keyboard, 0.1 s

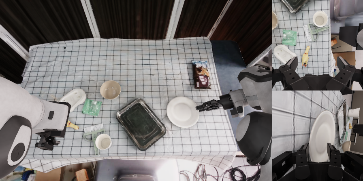R 340 826 255, -84 53 -11, -52 -85 -7, 40. L -271 558 100, -2 100 -1, -4 -1 -100, 85. Camera 865, -1 92 40, 100 1 0

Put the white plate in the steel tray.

R> x40
